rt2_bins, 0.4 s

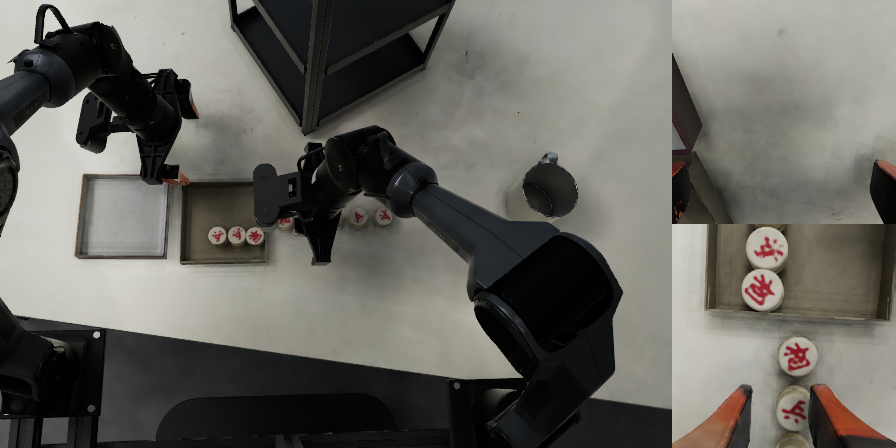R 239 0 49, -6 25 -97, 98 18 -2, 35. L 331 184 29, 2 -32 -95, 100 5 0, 100. Camera -2 0 858, 28 -6 -96, 11 -99 9

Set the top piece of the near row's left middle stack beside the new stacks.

0 116 173 128 122 127 127 166 128 128 128 128 128 128 0
